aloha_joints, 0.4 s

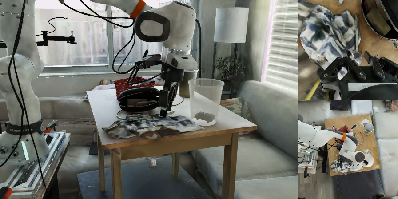R joints -6 6 -10 -118 4 116 9, 516 -127 32, -12 9 -99, 43 90 3, 50. Camera 389 -972 327, 8 95 -29, 100 -8 0
[-0.097, 0.106, -0.173, -2.060, 0.073, 2.033, 0.151, 0.57]

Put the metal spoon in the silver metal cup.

[-0.096, 0.116, -0.177, -2.061, 0.076, 2.050, 0.146, 0.57]
